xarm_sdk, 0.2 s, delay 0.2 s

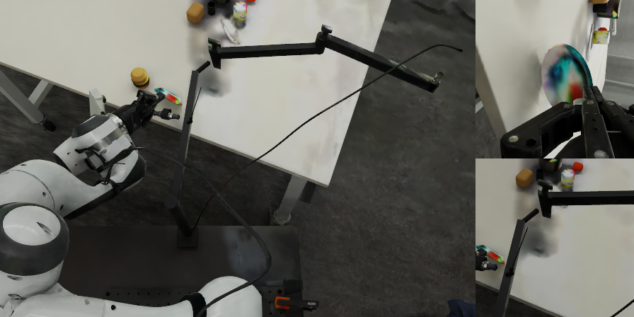R 661 188 85, 75 -54 -37, 30 -22 93, 4. Camera 63 -28 1058, 38 -1 -92, -2 -100 0
arm.set_servo_cartesian([660.7, 188.4, 84.7, 111.5, -0.1, 54.1])
arm.set_gripper_position(34)

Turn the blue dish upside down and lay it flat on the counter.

arm.set_servo_cartesian([667.7, 188.7, 82.7, 111.5, 0.0, 54.3])
arm.set_gripper_position(0)
